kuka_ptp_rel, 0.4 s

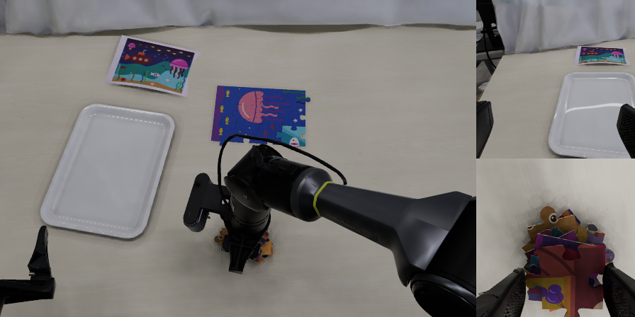R joints 31 114 -73 1 51 -26, 238 -9 55, 2 5 -100, 97 -22 1, 56. L joints 2 2 -1 -2 18 10, 181 312 196, 97 7 -23, 3 -98 -18, 100. Camera 4 -1 754, 47 0 -88, 1 -100 0

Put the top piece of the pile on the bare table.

R: PTP_REL {A1 -1.37, A2 -0.67, A3 0.88, A4 0.14, A5 -0.21, A6 -1.63}
R: GRIP(50.6)
